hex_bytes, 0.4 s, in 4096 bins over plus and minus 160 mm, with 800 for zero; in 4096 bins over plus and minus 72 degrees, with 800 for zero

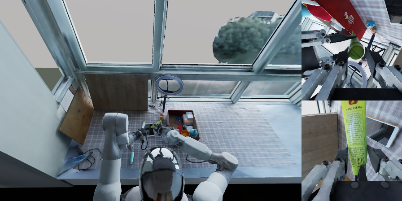R 63 1049 624, -39 64 66, 12 74 -66, 35. L 32 1040 600, 70 37 61, -70 48 52, 29. Camera 1199, 2 75 66, 100 -3 0

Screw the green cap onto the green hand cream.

7F280680174B8187C1FFF80A8028007FE8027FFB87
